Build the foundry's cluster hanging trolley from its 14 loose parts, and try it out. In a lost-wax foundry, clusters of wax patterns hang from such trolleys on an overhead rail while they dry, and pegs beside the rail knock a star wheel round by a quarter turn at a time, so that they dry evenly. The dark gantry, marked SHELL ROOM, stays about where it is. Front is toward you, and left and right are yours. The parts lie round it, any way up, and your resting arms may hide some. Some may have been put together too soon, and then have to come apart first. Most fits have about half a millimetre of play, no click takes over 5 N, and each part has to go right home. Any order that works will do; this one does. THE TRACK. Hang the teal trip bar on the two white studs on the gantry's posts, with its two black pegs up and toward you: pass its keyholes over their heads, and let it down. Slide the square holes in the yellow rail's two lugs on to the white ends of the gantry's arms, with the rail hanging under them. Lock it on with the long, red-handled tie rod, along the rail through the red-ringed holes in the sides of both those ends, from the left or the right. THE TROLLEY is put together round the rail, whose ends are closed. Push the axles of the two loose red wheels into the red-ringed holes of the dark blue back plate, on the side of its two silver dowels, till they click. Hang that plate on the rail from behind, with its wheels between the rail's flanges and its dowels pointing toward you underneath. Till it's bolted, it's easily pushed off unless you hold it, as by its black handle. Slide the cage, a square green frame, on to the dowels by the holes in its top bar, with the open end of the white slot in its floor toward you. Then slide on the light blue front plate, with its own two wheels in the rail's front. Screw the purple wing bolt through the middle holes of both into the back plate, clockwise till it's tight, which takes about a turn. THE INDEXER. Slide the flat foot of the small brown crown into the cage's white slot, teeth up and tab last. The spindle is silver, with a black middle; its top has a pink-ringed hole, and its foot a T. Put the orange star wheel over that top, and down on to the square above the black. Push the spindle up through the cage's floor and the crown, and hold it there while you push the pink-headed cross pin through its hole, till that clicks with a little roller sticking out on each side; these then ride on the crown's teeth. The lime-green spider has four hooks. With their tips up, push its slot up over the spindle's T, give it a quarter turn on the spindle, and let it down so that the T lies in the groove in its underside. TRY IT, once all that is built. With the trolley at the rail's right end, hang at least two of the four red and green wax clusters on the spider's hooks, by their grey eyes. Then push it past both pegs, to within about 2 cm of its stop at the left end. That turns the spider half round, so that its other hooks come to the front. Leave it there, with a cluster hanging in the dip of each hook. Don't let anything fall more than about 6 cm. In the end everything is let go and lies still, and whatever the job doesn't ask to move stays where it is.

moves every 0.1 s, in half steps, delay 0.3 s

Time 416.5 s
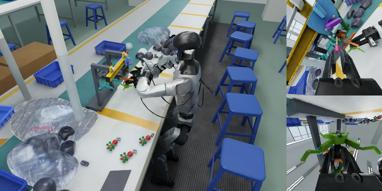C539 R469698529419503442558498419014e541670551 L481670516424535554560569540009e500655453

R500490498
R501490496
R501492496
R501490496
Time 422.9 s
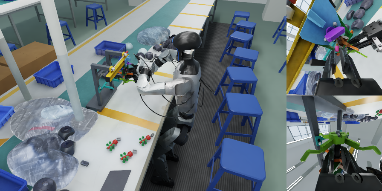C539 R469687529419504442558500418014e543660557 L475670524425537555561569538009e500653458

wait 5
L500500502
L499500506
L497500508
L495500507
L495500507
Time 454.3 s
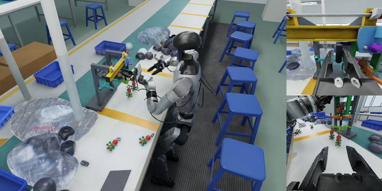C539 R511692550421520442441501580043e585662561 L465662512407474528529499596019e516687453

L496504487
L496504485
L496504487
L494504485
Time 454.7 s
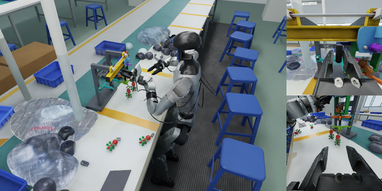C539 R511692550421520442441501580043e585662561 L465662510407474528529499596019e516687452

L496504487
L496504485
L496504485
L494504485
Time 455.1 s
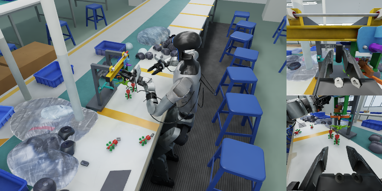C539 R511692550421520442441501580043e585662561 L464662508407474528529499596019e517687450

L494504487
L496504487
L496504485
L496502485
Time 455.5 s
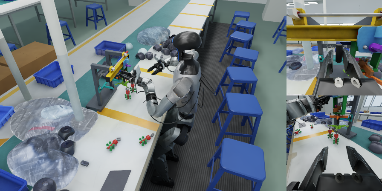C539 R511692550421520442441501580043e585662561 L464662506407474528529499596019e517687448

L494502485
L494502485
L494504483
L494504483
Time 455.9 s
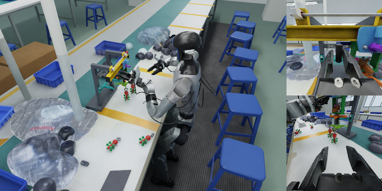C539 R511692550421520442441501580043e585662561 L463662504408475529530499595019e517687446

L494504483
L494504483
L494504483
L494504483
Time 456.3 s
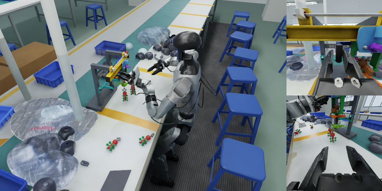C539 R511692550421520442441501580043e585662561 L463662503408474529530499595019e517687445

L494502483
L494504483
L494504483
L492504483
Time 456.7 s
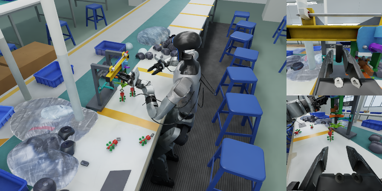C539 R511692550421520442441501580043e585662561 L462662501408475529530499595019e517687443

L492502483
L494502483
L494502483
L494504483
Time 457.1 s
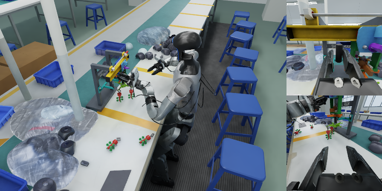C539 R511692550421520442441501580043e585662561 L461662499408475529531499595019e517687441

L494504483
L494504483
L494502485
L494502483
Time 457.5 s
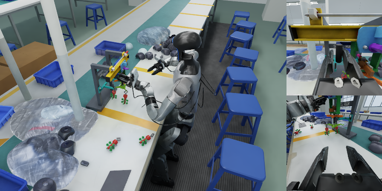C539 R511692550421520442441501580043e585662561 L461662497407475528530499596019e518687440

L494502483
L494502483
L494502483
L494502483
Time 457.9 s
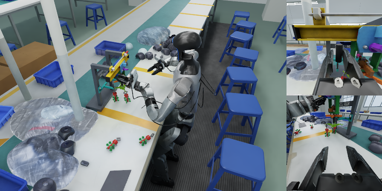C539 R511692550421520442441501580043e585662561 L460662495408475528530499595019e518686438

L494502483
L494502483
L495502481
L493502481
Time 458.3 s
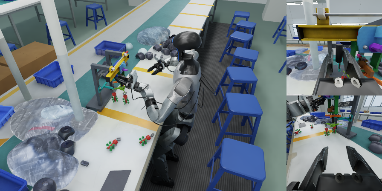C539 R511692550421520442441501580043e585662561 L460662493408475529530499595019e519686436

L494502483e511506492
L494504483e511506494
L493502479
L493502481
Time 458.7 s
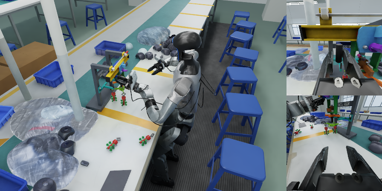C539 R511692550421520442441501580043e585662561 L459662492408475530531499595019e519686435

L493502479
L493502481
L493502481
L495502481
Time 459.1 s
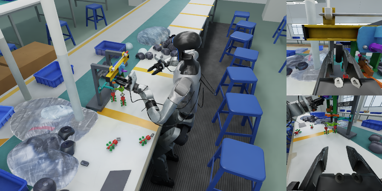C539 R511692550421520442441501580043e585662561 L458662490408475529531498595019e520686434

L493502479
L493502479
L494502483
L495502481
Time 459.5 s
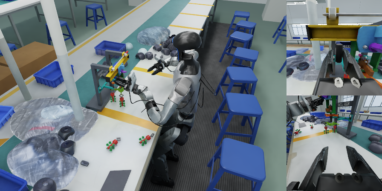C539 R511692550421520442441501580043e585662561 L458662487408474529530499595019e521686432

L494502483
L495502481
L494502483
L495502481
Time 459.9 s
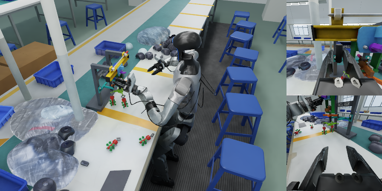C539 R511692550421520442441501580043e585662561 L457662486408474528530499595019e521685431

L495502481
L493502481
L493502481
L493502481
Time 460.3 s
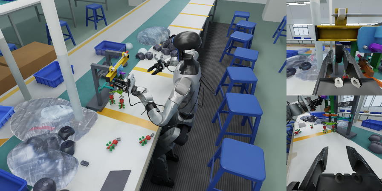C539 R511692550421520442441501580043e585662561 L457662484408474529530499595019e522685430

L493502479
L493502479
L493502479
L493502479
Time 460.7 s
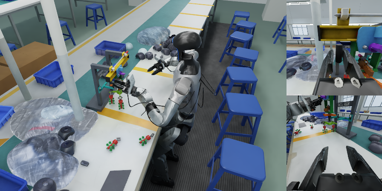C539 R511692550421520442441501580043e585662561 L456662483408475530531499595019e522684428

L493504479
L491504478
L491502478
L491504478
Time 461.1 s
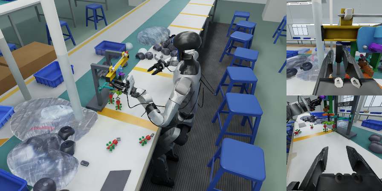C539 R511692550421520442441501580043e585662561 L456662481408474530531499595019e523684427

L493502477
L493502477
L493502477
L493502479
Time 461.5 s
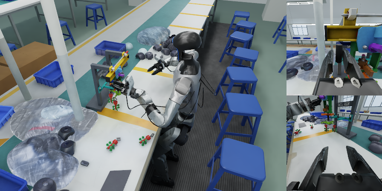C539 R511692550421520442441501580043e585662561 L455662479408474530531498595019e524684426

L493504479
L493504479
L493504479
L493504479
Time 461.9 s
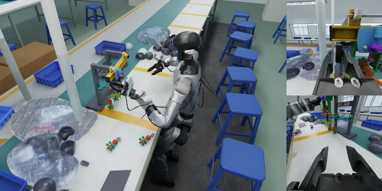C539 R511692550421520442441501580043e585662561 L454662477408474529530498595019e524683425

L493504479
L493502479
L493502479
L493502479
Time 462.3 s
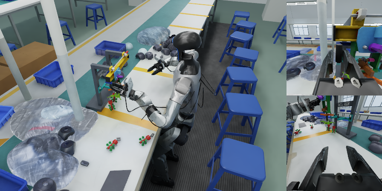C539 R511692550421520442441501580043e585662561 L454662475408474529530498595019e525683423

L491502478
L491502478
L493502479
L493502477
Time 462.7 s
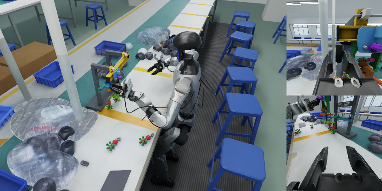C539 R511692550421520442441501580043e585662561 L453662473408474529530498595019e525682422

L493502477
L491502477
L491502477
L492502475
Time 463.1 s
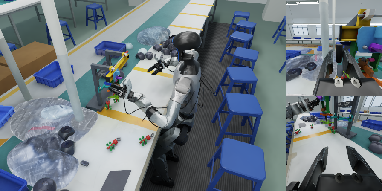C539 R511692550421520442441501580043e585662561 L453662471408474530531498595019e526682422

L492502475
L493502477
L493504477
L492502475
